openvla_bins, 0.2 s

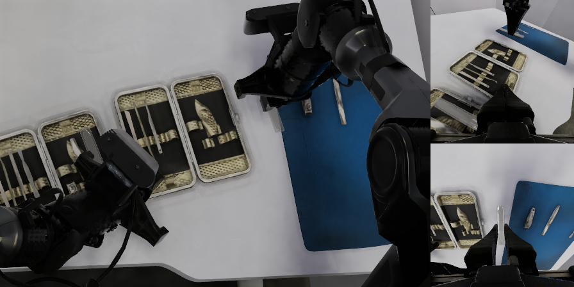R 79 -62 923, -22 34 91, 93 -20 30, 13. L -83 50 871, 46 -22 86, 70 69 -20, 0. Camera 851, 22 -33 -92

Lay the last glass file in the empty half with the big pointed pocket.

115 130 125 128 127 127 0 128 128 128 128 128 128 0
